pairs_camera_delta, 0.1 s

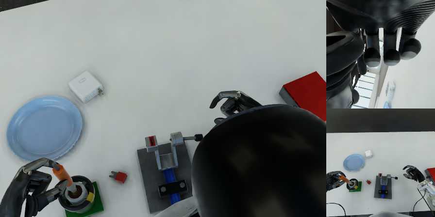R 109 11 688, -98 15 -16, 21 84 -50, 26, tips -5 -71 136, -6 -111 134, 5 -76 88, 19 -80 85, 30 -85 75. L -170 114 565, 90 -27 35, -42 -78 47, 16, tips -1 80 133, -3 110 133, 7 79 84, 22 81 85, 36 82 77. Camera 714, 0 -50 -86

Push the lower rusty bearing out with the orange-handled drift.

R: position x=+0 y=+0 z=+0 rotation rx=-0.1 ry=-0.1 rz=+0.1 grip=+4 thumb thumb_x=+0 thumb_y=+0 thumb_z=+0 index index_x=+0 index_y=+1 index_z=+0 | L: position x=+1 y=+5 z=+10 rotation rx=-0.3 ry=-0.2 rz=+0.1 grip=-16 thumb thumb_x=+0 thumb_y=+0 thumb_z=+0 ring ring_x=+0 ring_y=+0 ring_z=+0
